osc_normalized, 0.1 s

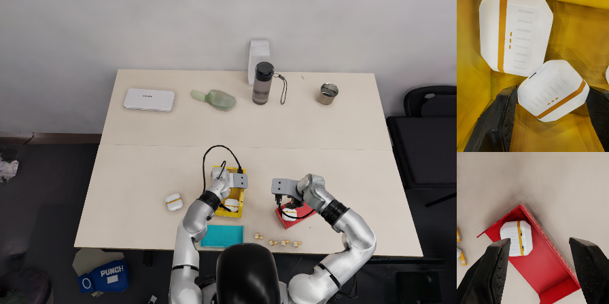R 288 -176 95, 4 25 -97, 97 -23 -2, 49. L 363 38 19, 7 -6 -100, -100 2 -7, 55. Camera 49 33 998, 43 -2 -90, -6 -100 -1

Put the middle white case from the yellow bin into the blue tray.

[0.000, 0.000, 0.000, 0.000, 0.000, 0.000, -0.17, -0.015, -0.016, 0.067, 0.001, 0.008, 0.004, 0.01]
